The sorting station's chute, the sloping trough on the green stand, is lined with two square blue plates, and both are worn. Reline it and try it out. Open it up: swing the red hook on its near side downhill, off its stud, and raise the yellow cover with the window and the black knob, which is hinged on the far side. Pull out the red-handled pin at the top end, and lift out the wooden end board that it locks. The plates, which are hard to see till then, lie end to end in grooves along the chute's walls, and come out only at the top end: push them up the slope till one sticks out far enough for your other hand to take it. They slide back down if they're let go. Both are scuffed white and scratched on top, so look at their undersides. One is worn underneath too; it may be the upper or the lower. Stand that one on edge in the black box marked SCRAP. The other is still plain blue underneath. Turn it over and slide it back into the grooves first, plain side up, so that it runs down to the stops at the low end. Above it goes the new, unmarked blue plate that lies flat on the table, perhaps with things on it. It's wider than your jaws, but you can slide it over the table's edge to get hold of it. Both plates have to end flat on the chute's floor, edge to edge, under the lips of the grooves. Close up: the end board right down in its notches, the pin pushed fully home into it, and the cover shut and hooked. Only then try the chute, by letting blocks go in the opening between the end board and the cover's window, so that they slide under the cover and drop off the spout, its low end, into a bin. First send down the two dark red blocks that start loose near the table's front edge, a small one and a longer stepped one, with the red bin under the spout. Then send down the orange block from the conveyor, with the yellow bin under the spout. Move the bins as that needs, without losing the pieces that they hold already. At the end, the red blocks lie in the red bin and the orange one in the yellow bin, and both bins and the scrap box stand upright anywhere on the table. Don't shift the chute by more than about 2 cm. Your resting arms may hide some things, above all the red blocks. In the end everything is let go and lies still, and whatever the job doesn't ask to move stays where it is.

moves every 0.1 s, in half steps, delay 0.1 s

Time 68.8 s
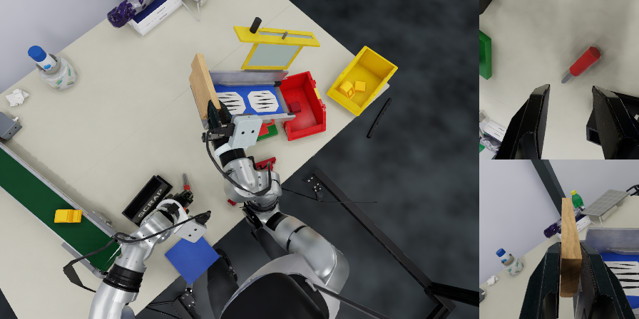C575 R484634316469500595585545528014e513669268 L465689277518586547439547437033e442647212

R426520473514488483490 L489468488520478462500
R429532470516486480490 L484466487525480463500
R443542469518486478490 L480462489531484466500
R456544469519488480490 L479458491535486469500
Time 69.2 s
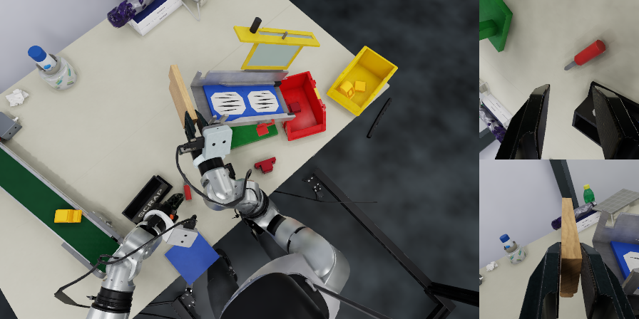C575 R472641312461498592587532538014e515672266 L461684275526574562459566437033e441647202

R474552471518488478490 L478454495539490475500
R485560475519488477490 L477450499540492479500
R494536482514492486490 L486464501529496487500
R502534488513492490490 L488468506525496495500
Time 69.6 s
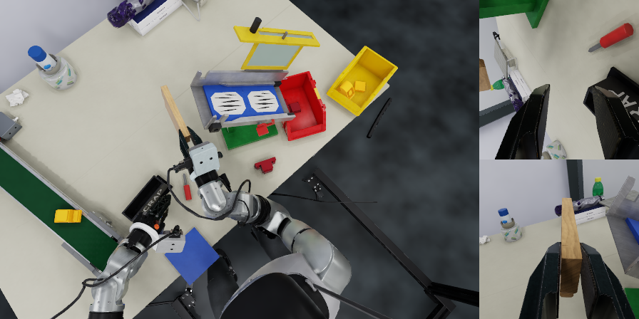C575 R469654308455497589588514545014e522678264 L457677274530555578473583451033e441647194

R508544494512490492490 L488464511528496497500
R514550499510492490490 L490468510525496497500
R512546504509490492490 L496466517524496502500
R514550514508490494490 L501464527525494505500
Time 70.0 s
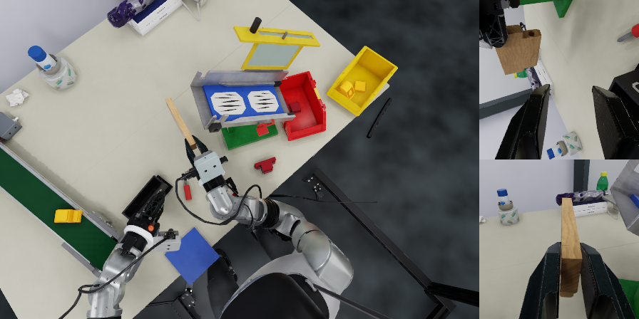C575 R471664308449498586586505551014e531681263 L455671277529543586475590464033e442648193

R516550518506492492490 L504466527522494505500e501520508
R513544526505492497490 L515462538521494506500
R512542536503490500490 L523456547520494511500
R513546541501490498490 L527454553519492515500
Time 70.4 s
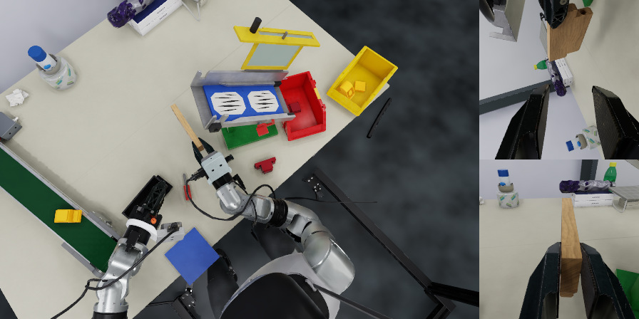C575 R474676311443501582582498557014e539682262 L459664284526531591472593476033e442651197

R511536543502492501490e514502496 L528460551514492514500
R507526545500494503490e504500498 L534466553510492513500
R509522546499496504490 L537468556509492515500
R508512535 L524480537506492512500
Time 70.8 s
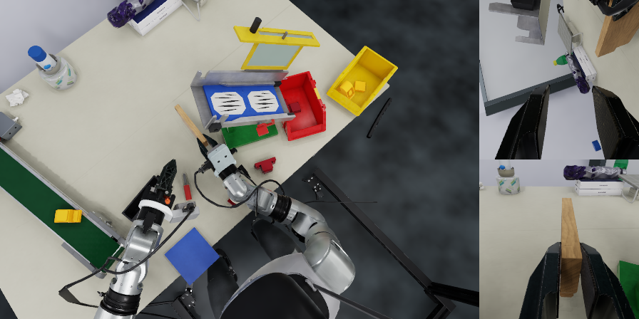C575 R475685318439504579579499562014e542682262 L466656295521525595466593483033e442653207

R507502523 L519484534502492510500
R501496514503500505490 L521486535501492508500
R501496511503500505490 L527484537502494510500
R502494510503500505490 L514490530501492508500
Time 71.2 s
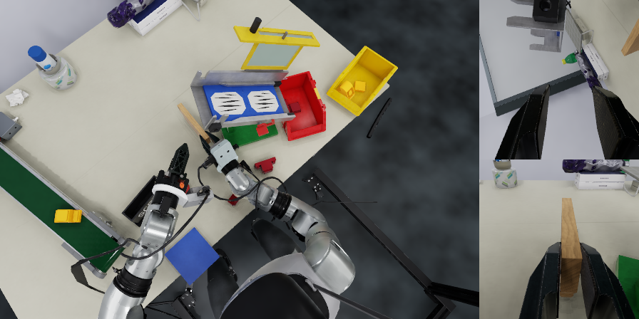C575 R475688320438505578578499562014e542682262 L471653301517524596462591484033e444653216

R501490508503502505490 L509492523501494508500
R502490507505502504490 L510492519501494506500
R502490507505502504490 L507494513501496506500
R501492506505502504490 L502498507
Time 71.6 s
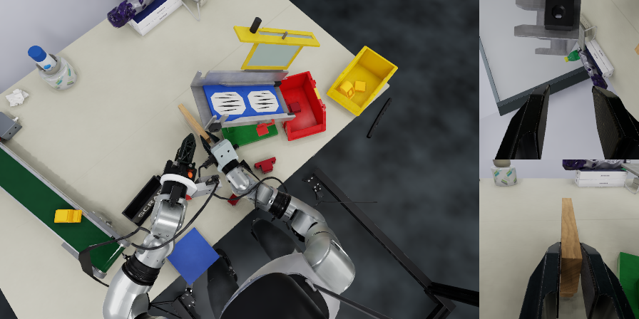C575 R476689320438505578578499562014e542682262 L473651305514524596460590483033e446653221

R501498506505502504490
R502500504
R502504504
R502504504
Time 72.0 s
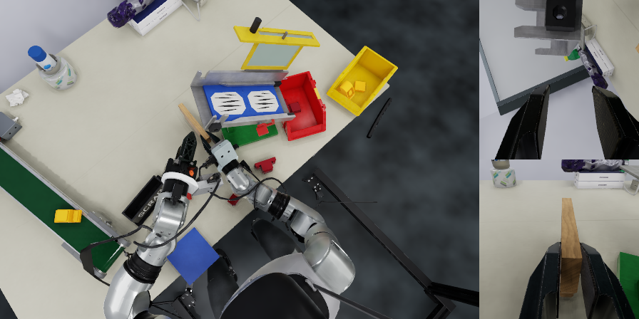C575 R475690321438502579579500562014e541683261 L473651305513524596460590483033e446652222

R502504504
hold
hold
hold
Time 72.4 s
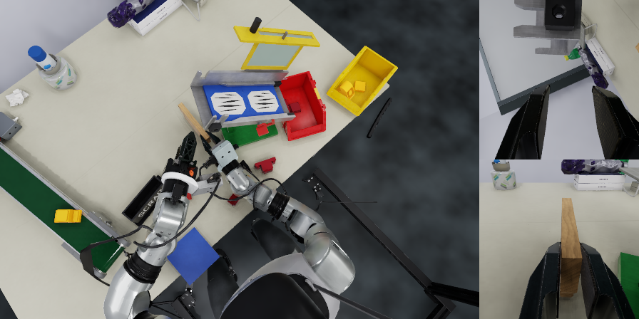C575 R475691321438501579579500562014e541683261 L473651305513524596459590483033e446652222

hold
R502500501498500499519
R502500501500500500519
R502496501500500503514
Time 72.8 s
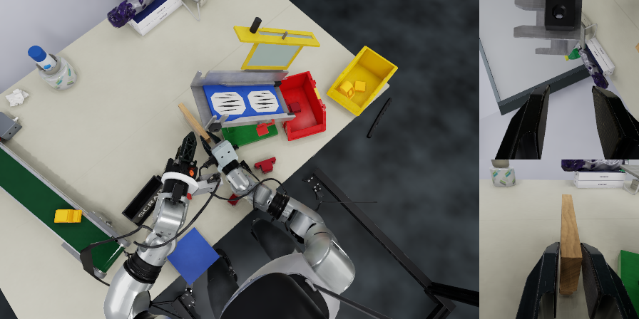C575 R476692321438504578579499562029e541683261 L473651305513524596459590483033e446652222

R502490501
R502494501
R500496500
R498496499
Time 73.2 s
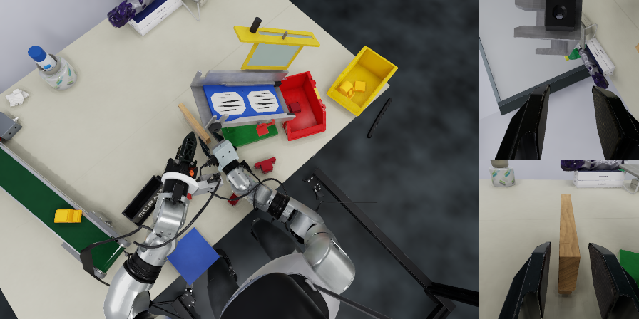C575 R476691321438502579579500562031e542683260 L473651305513524596459590483033e446652222

R516478480
R533462463
R541464459494496498500
R539474468490494497500
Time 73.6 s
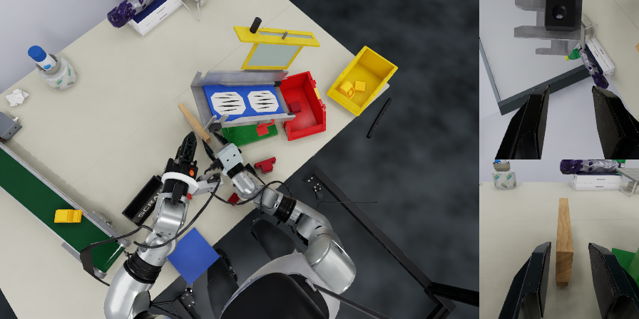C575 R480687316438503578578500562031e548683259 L473651305513524596459590483033e446652222

R555490477481492495500
R569498479474490494500
R576500479472490493500
R545496485481492498500
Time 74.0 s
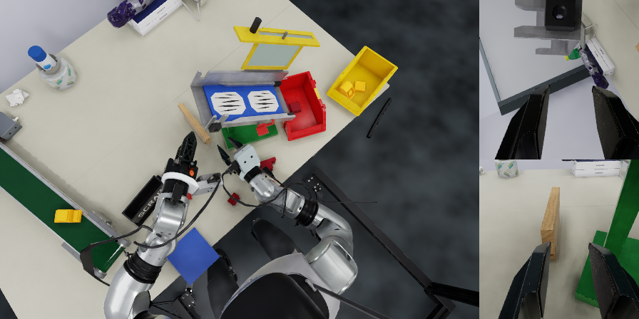C575 R492687313435516574575505565031e559680257 L473651305513524596459590483033e446652222

R549494491483494499500
R565494493481494498500
R583496493477494497500
R556492494483496499500
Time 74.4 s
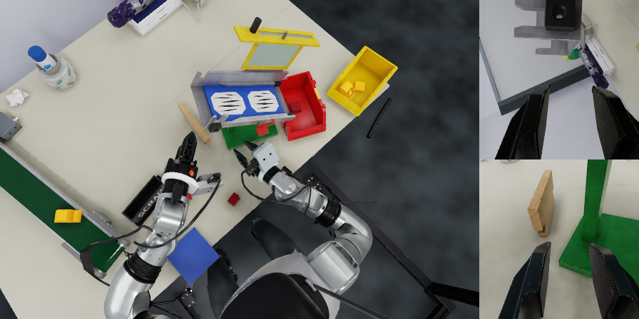C575 R503686310432525569573511568031e568674255 L473651305513524596459590483033e446652222

R558486501486498501500
R569484504484498500500
R585484507483500499500
R556484507489500501500
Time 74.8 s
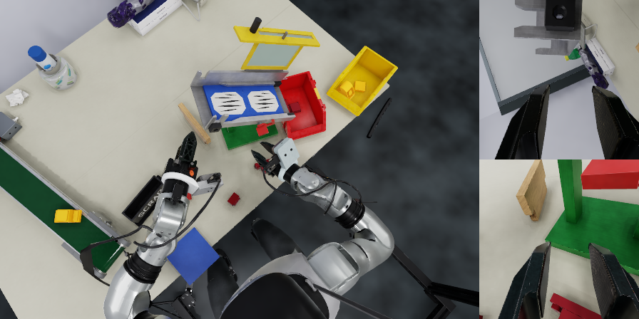C575 R514684309430532564571518568031e576668251 L473651305513524596459590483033e446652222

R557480518490504502469
R568476524490506502469
R577478526489508501483
R573470537492508504500
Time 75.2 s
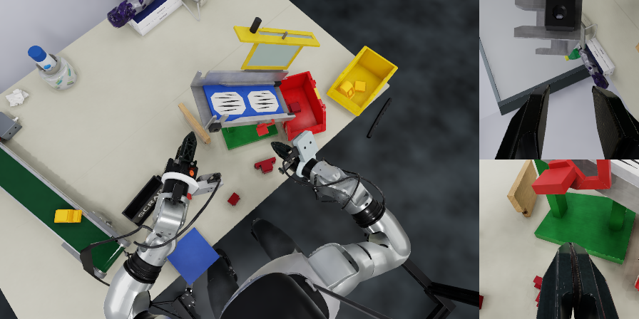C575 R524681312431535563572523566000e580662250 L473651305513524596459590483033e446652222

R570466547495510506500
R561472542496510505500
R555472550495512503500
R552470560495512503500
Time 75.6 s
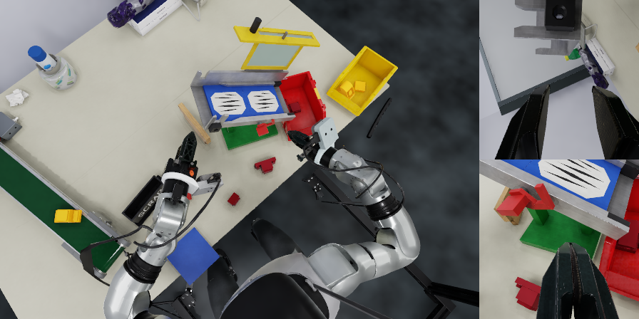C575 R532676318431534564573526563000e582658251 L473651305513524596459590483033e446652222

R540478548495512503500
R534486551495512503500
R523486560493508502500
R515494574487506497500
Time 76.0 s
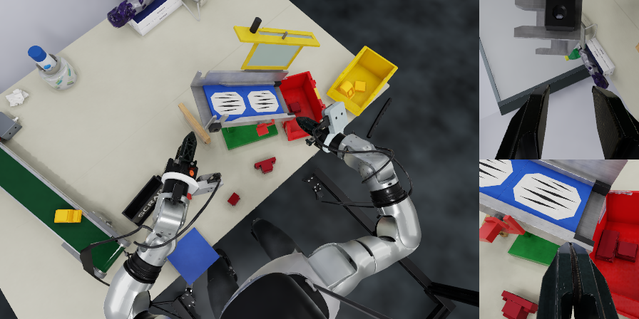C575 R536671328433534566574529561000e580654258 L473651305513524596459590483033e446652222

R511508569482504493500
R512516549484504495500
R512524536484504495500
R509524530484502492500
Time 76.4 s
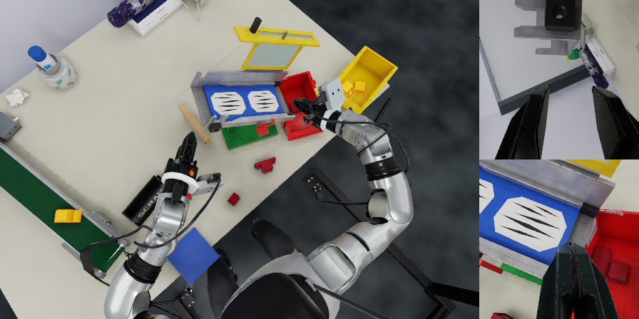C575 R534672337433539562574532559000e575649268 L473651305513524596459590483033e446652222

R506518531486500491500
R511518524488500490500
R513520519489502491500
R513514516491502492500
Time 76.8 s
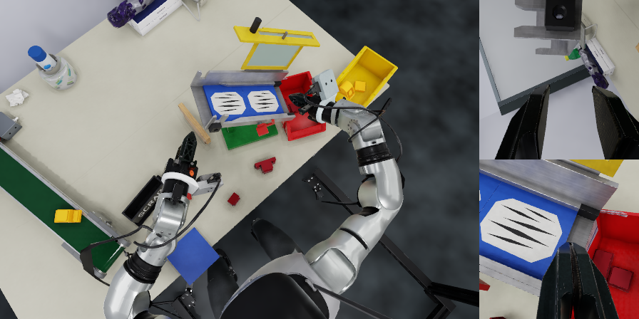C575 R532674341432545557573534560000e569647274 L473651305513524596459590483033e446652222

R511514514491502492500
R511512514491502492500
R511514514492502494500
R511514512491502495500
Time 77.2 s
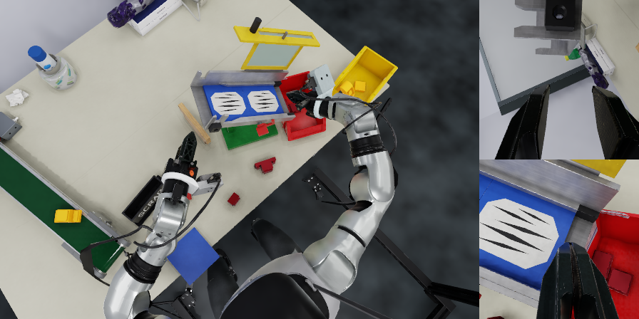C575 R531675343432549554572534560000e566646277 L473651305513524596459590483033e446652222

R515510507495504496500
R516504505497504497500
R515502504
R511494506
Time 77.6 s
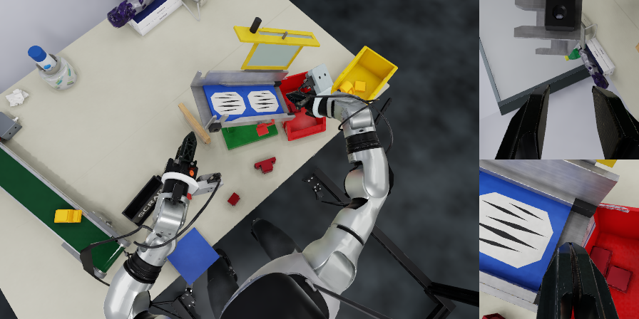C575 R531677343432552552572534560000e564646278 L473651305513524596459590483033e446652222

R512498504
R510496503
R509494505
R507494504
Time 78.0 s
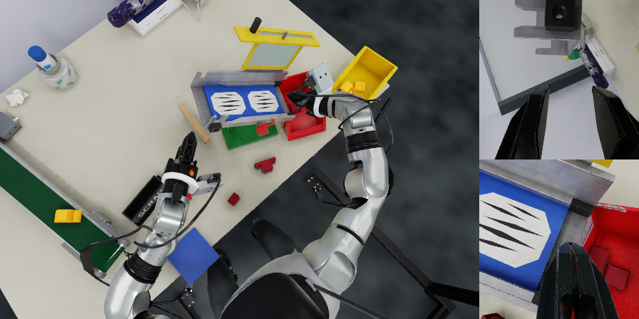C575 R532677343433552553573534559000e564646278 L473651305513524596459590483033e446652222

R503496503
R502498501
hold
hold
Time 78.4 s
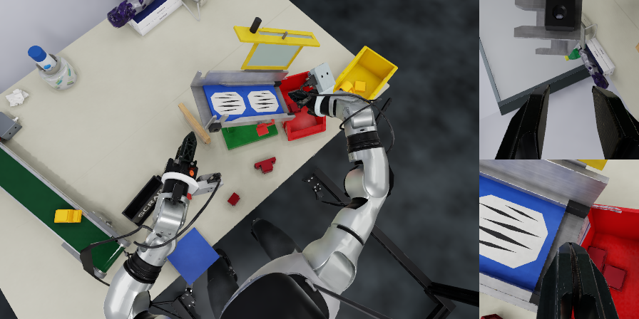C575 R533677344433552554574534558000e564646278 L473651305513524596459590483033e446652222

hold
hold
R493512496
R485520496
R480522496502496501500
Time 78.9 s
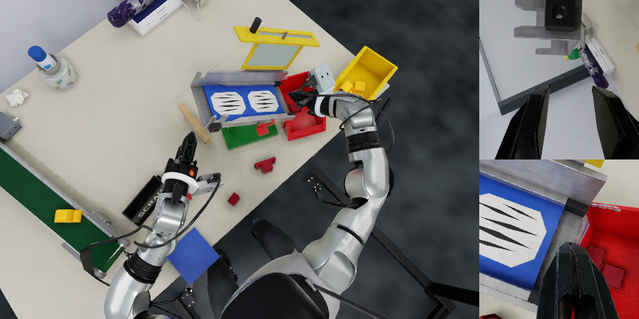C575 R533679344435553554575533558000e564647278 L473651305513524596459590483033e446652222

R478518498
R487518497
R490520497
R490520497
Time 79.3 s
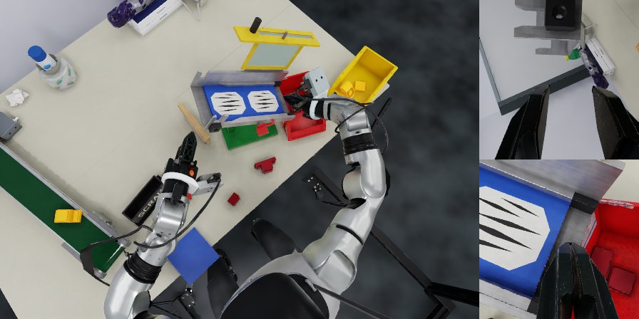C575 R530682343433552553573534559000e563649278 L473651305513524596459590483033e446652222

R488516496
R491516495
R493510496
R491504498
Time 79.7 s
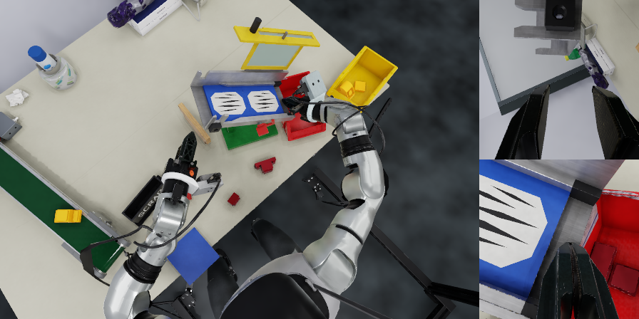C575 R529684343434552553574533559000e563650278 L473651305513524596459590483033e446652222

R494504498
R494504498
R494504498
R494504498
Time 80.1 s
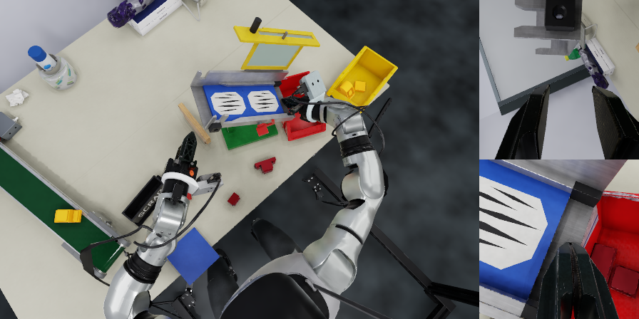C575 R529684343433552554573533559000e563650278 L473651305513524596459590483033e446652222

R495504496
R495504496
R495504496
R498504496
R484496492500494500500
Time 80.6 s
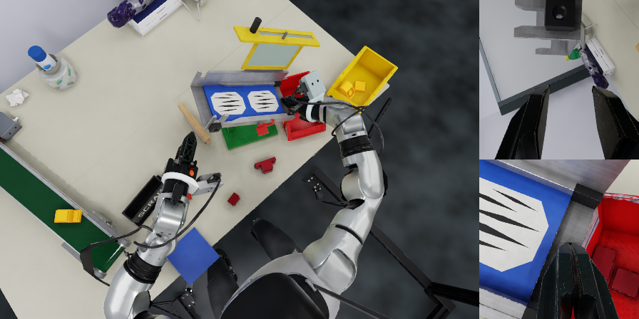C575 R529684343433552554573533559000e563650278 L473651305513524596459590483033e446652222

R470488486500488500500
R461482484503486500500
R460480483503484500500
R454476481502482501500
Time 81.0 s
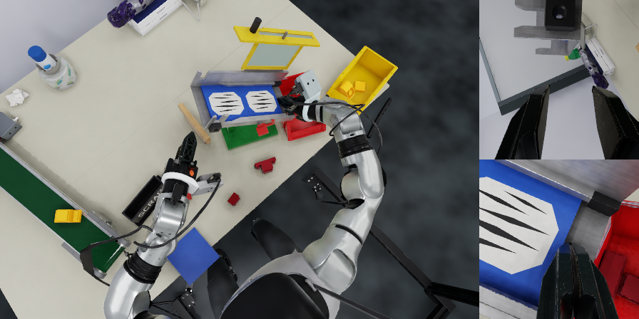C575 R524681342431551551570531564000e563650278 L473651305513524596459590483033e446652222

R456476482502484501500
R470484486500488500500
R476488488502490501500
R478488489502490501500
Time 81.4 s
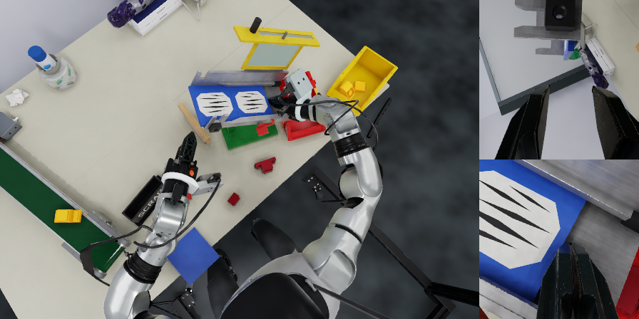C575 R519678340427551547566531569000e562649279 L473651305513524596459590483033e446652222

R478486489502490501500
R479488491502490501500
R481490492503492500500
R482490493503492500500
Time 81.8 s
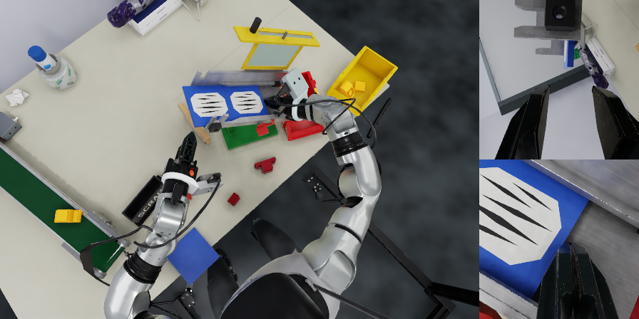C575 R516677339425550544562531572000e561649279 L473651305513524596459590483033e446652222

R481490492501492498500
R484492495
R490494497
R496496499
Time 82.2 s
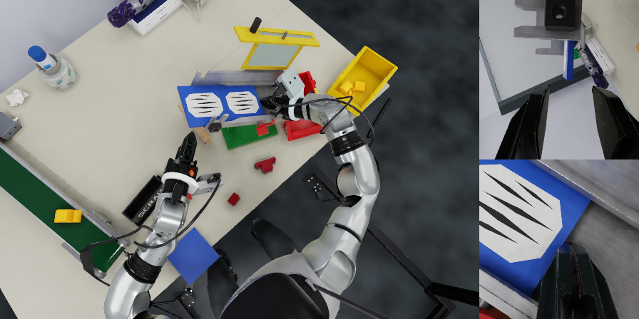C575 R514676338424550542561531573000e561648280 L473651305513524596459590483033e446652222

R496498499
R496498499
R496498499
R496498499
hold
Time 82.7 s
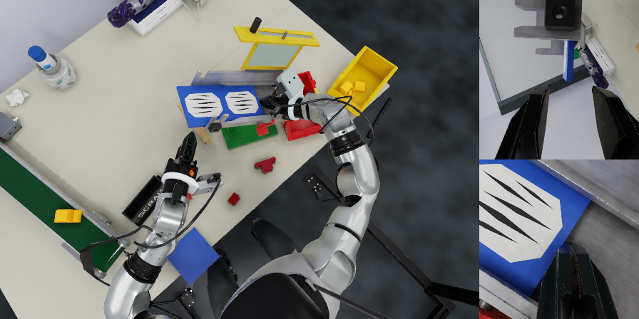C575 R513675338424550541560530574000e560648280 L473651305513524596459590483033e447652223

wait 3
L503504528502500501488
L504510558503500503488
L503514572503500503493
L497522567
